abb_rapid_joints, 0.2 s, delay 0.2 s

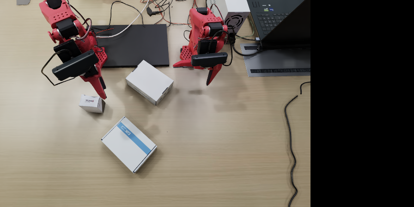R joints -30 -46 36 73 -11, 158 -105 121, 41 22 -89, -87 -22 -45, 39. L joints -2 -97 76 82 -93, 113 189 57, 47 3 -88, 4 100 6, 116. Camera 348 26 514, -34 2 -94, 4 100 1
T_ROB_R: MoveAbsJ [-29.7,-46.2,35.7,72.7,-11.5], vmax, fine, tool0;
T_ROB_R: g_MoveTo 39.3;
T_ROB_L: MoveAbsJ [-2.0,-96.8,76.4,82.4,-92.7], vmax, fine, tool0;
T_ROB_L: g_MoveTo 115.6;

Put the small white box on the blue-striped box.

T_ROB_R: MoveAbsJ [-22.1,-45.0,35.3,73.3,33.4], vmax, fine, tool0;
T_ROB_R: g_MoveTo 57.8;
